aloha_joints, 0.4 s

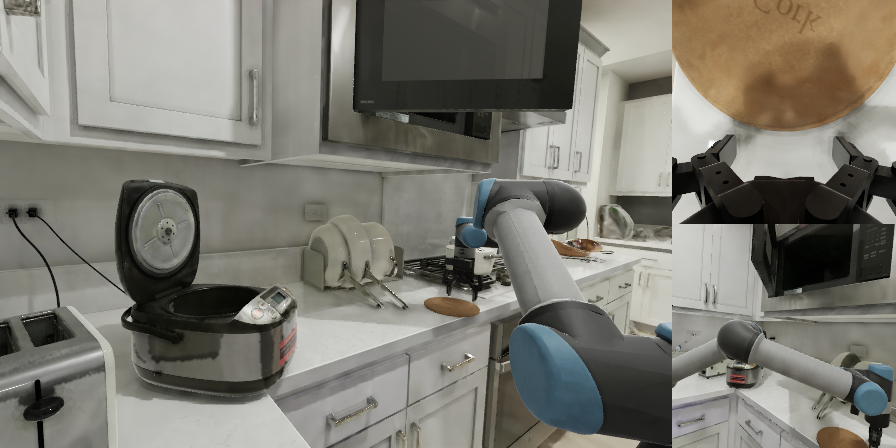R joints -228 -29 46 -108 -90 -152, 668 -540 14, 1 0 -100, 97 25 1, 85. Camera -21 568 393, 80 -59 -9, -59 -81 3
[-3.979, -0.499, 0.802, -1.879, -1.567, -2.660, 1.00]

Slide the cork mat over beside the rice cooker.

[-3.949, -0.620, 1.053, -2.006, -1.567, -2.632, 1.00]
